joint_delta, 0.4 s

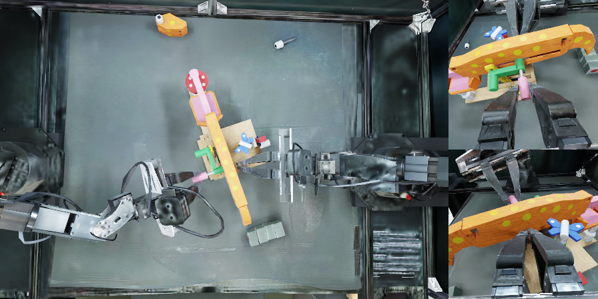R joints -5 -11 62 -9 -38 8, 12 -69 172, -2 97 -24, 100 2 -4, 0. L joints -19 -4 35 -103 -37 93, -16 25 174, 33 -77 -54, -94 -27 -19, 13. Camera 10 10 846, 5 -6 -100, 1 -100 6

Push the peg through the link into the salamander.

R505505503496494504500 L488498500494502505487
